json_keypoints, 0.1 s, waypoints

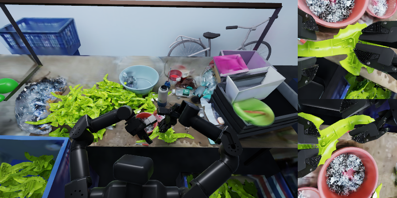R 455 -146 126, -3 45 -89, 100 7 0, 9. L 396 -62 105, 17 -35 -92, -89 -46 2, 34. Camera -126 -47 1074, 68 -1 -74, 0 -100 1
{"right": {"points": [459.0, -199.7, 233.3, 440.7, -146.5, 126.4, 469.3, -144.5, 126.3]}, "left": {"points": [376.2, -19.0, 215.2, 372.2, -73.8, 105.1, 420.0, -49.3, 104.3]}}

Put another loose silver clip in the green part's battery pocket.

{"right": {"points": [458.7, -200.5, 233.1, 436.6, -147.5, 126.2, 473.1, -145.1, 126.1]}, "left": {"points": [376.1, -19.1, 215.3, 379.0, -70.3, 105.2, 412.6, -53.0, 104.5]}}
